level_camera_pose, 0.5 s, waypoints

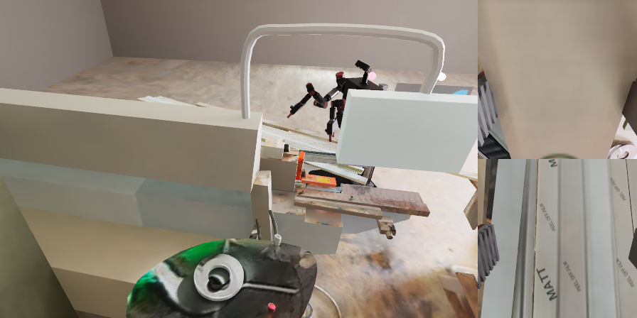R 455 1078 2358, -47 82 31, 57 1 82, 70. L 748 1142 2050, 13 99 -7, 52 -1 85, 58. Camera 1412, 0 55 84, 100 0 0
R614770840453582531557501582070 L687786762513599493552499585058

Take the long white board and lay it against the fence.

R613768843454583531556500583070 L685786755513599492555499583018
